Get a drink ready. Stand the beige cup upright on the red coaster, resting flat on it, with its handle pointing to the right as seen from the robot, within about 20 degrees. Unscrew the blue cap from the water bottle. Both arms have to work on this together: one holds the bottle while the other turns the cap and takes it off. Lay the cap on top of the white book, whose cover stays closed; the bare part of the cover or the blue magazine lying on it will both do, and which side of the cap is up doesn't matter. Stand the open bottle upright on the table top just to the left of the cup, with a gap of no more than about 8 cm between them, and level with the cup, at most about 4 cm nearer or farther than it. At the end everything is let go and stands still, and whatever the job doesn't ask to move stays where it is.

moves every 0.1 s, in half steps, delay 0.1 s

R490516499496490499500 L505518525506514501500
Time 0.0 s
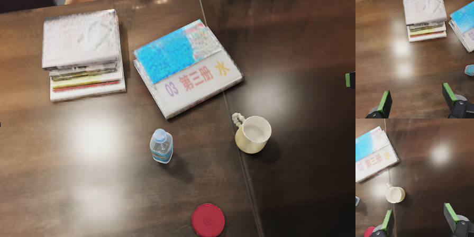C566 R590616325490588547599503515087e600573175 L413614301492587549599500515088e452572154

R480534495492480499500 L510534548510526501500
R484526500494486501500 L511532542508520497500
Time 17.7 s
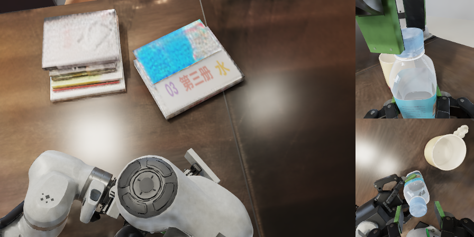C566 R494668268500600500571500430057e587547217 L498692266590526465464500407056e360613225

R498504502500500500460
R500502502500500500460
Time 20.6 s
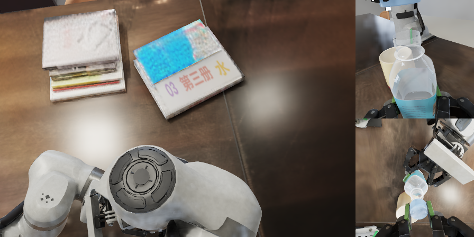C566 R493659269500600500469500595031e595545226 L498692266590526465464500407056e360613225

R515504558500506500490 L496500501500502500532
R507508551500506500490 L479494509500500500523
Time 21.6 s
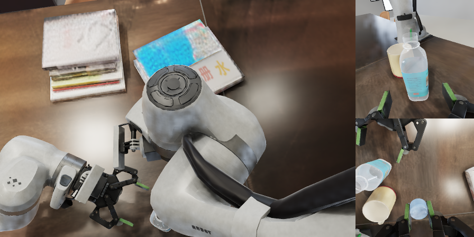C566 R500664298500600500483500599031e587545235 L481685273590526465463500407088e360608213

R509514552500508498490 L487466508
R516524575500510498490 L476454513
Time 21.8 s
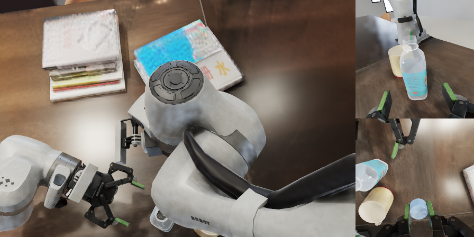C566 R501665301500600500485500599031e586545237 L480683273590526465463501407088e360608210

R506520549 L479470505
R505514541500504500490 L492490499
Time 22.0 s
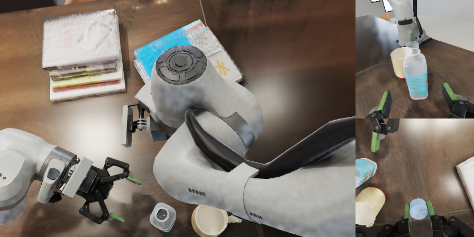C566 R503668309500600500489500599031e583545240 L477679275590526464463500407088e361606208

R512512550500508500490 L504500499
R519524573500510500490 L504502503
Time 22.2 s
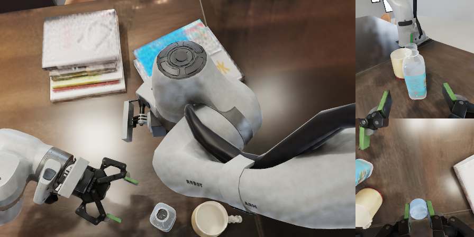C566 R504669312500600500491500600031e582546243 L476678274590526464463500407088e361606206

R508520547
R503514541500504500490
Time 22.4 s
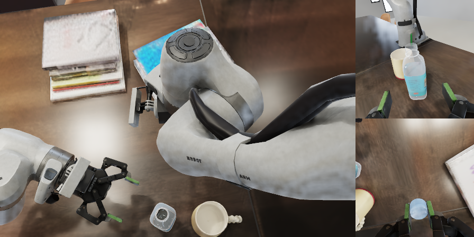C566 R506671319500600500494500600031e580546246 L477678274590526464463500407088e361606207

R509512552500508500490
R516524575500510498490
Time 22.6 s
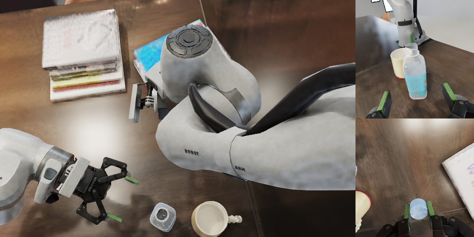C566 R506672323499600500496500600031e578547249 L477678274590526464463500407088e361606207

R510522550
R503516541500504500490
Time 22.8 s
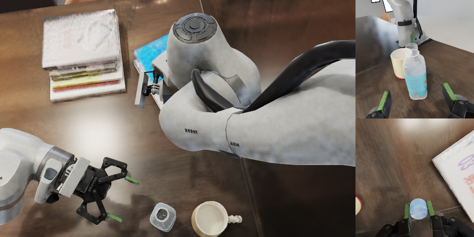C566 R508675330500600500500500600031e576548253 L477678274590526464463500407088e361606207

R509512552500508500490
R517522573500510500490
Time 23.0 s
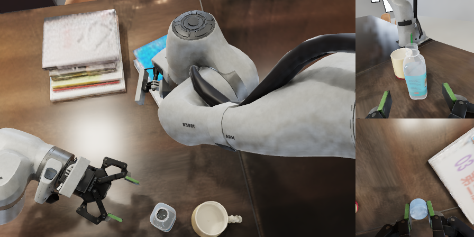C566 R508676334500600500502500600031e574549256 L477678275590526464463500407088e361606207

R508520547
R505514541500504500490
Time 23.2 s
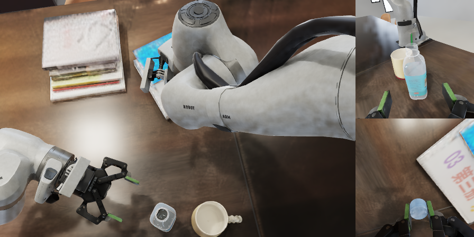C566 R510679341500600500505500600031e572550260 L477678275590526464463500407088e361606207

R510514550500508500490
R517524573500510500490
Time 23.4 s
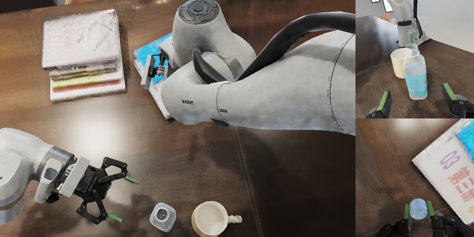C566 R511679344500600500507500600031e571552263 L477678275590526464463500407088e361606207

R508522547
R505514541500504500490
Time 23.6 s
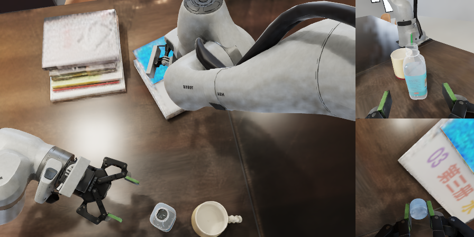C566 R513682351500600500510500599031e569554267 L477678275590526464463500407088e361606207

R510512550500508500490 Le499510496
R517524573498510500490 Le499510496
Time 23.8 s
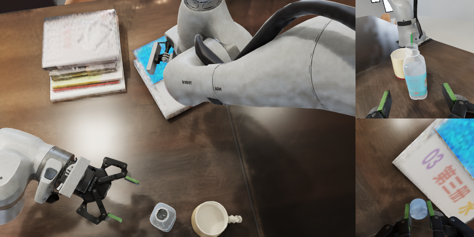C566 R513683355500600501512499599031e568555270 L477678275590526464463500407088e361606207

R508522547
R503520539498504500490
